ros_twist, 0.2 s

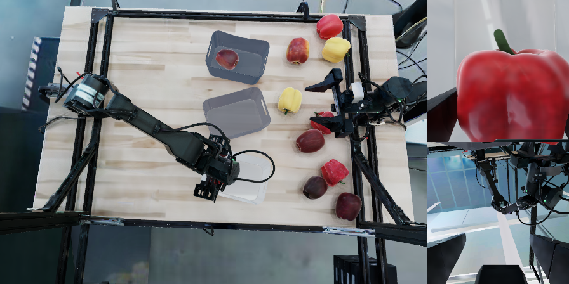R -34 -224 218, -8 99 9, -99 -9 10, 80. L -205 12 58, -8 -33 -94, -97 22 0, 71. Camera -309 25 959, 21 1 -98, 3 -100 0

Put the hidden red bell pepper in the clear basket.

right_twist: {linear: {x: 0.000, y: 0.000, z: 0.000}, angular: {x: 0.00, y: 0.00, z: 0.00}}
right_gripper: {position: 0.080}
left_twist: {linear: {x: 0.000, y: 0.000, z: 0.000}, angular: {x: 0.00, y: -0.04, z: 0.00}}
left_gripper: {position: 0.035}
